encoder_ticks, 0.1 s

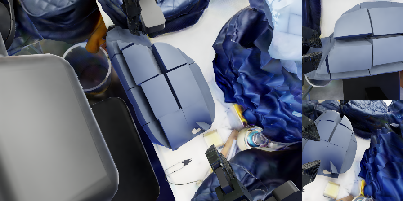R joints -35 -70 56 -115 -108 42 -2, 336 -116 239, 15 72 -67, 35 -68 -65, 41. L joints 70 102 42 -133 21 41 -46, 286 288 200, -7 -17 -98, -100 6 6, 8. Camera 179 -51 1001, 7 16 -98, 92 -38 0
1654,1249,2686,736,824,2522,2027,41,2846,3206,2529,539,2282,2519,1523,8

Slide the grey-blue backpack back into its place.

1654,1249,2686,736,824,2522,2027,42,2837,3179,2516,511,2256,2539,1512,8
